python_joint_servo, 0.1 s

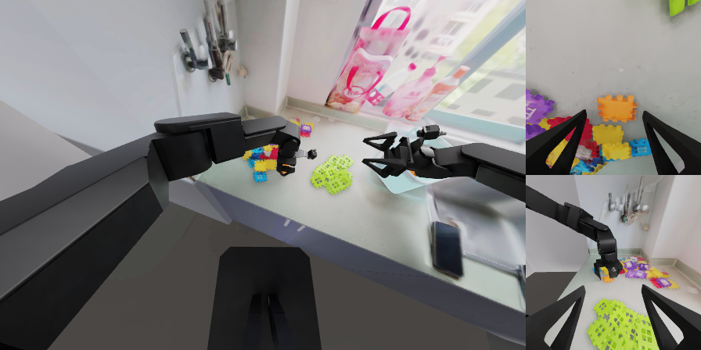R joints -42 68 67 -80 -42 51 -36, 507 -292 190, 34 93 -10, 94 -34 0, 82. L joints 61 1 -88 52 52 -37 -70, 564 -68 19, 1 0 -100, -100 10 -1, 81. Torso joints 17. Base. Camera 218 23 531, 51 0 -86, 1 -100 1
right.servo_j([-0.725, 1.186, 1.162, -1.391, -0.737, 0.895, -0.622])
right.gripper.move(0.082)
left.servo_j([1.059, 0.015, -1.533, 0.915, 0.905, -0.654, -1.220])
left.gripper.move(0.081)
torso.move(0.017)
base.move(0.000, 0.000, 0.000)

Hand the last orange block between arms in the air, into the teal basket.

left.servo_j([1.059, 0.021, -1.537, 0.899, 0.899, -0.657, -1.211])
left.gripper.move(0.083)
